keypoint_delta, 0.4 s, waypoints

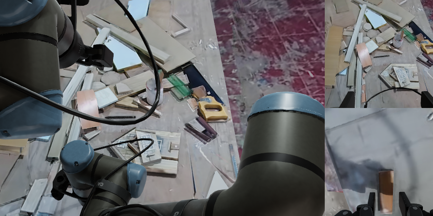R -186 952 401, 0 100 0, 24 0 97, 36. L -165 456 499, 2 83 56, 100 3 -9, 87. Camera 990, 0 77 64, 100 0 0

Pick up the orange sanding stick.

R502520500498499504496500495 L500500500500500500500500500
